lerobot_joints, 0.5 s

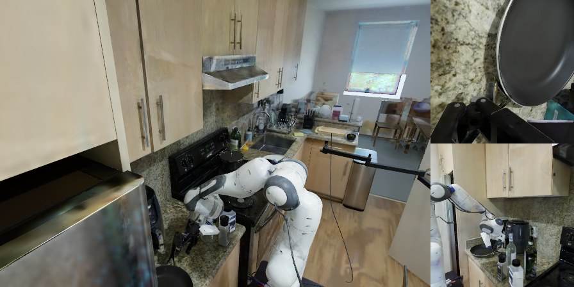R joints -7 -7 3 -145 52 131 -36, 460 83 123, 11 58 -80, 7 80 59, 83. Camera -90 722 1021, 46 -80 -37, -87 -50 0
{"j1.pos": -6.6, "j2.pos": -6.9, "j3.pos": 2.8, "j4.pos": -145.4, "j5.pos": 52.3, "j6.pos": 131.3, "j7.pos": -36.5, "grip.pos": 94}

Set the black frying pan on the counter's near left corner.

{"j1.pos": -7.9, "j2.pos": -10.4, "j3.pos": 2.0, "j4.pos": -145.4, "j5.pos": 47.7, "j6.pos": 126.0, "j7.pos": -31.4, "grip.pos": 100}
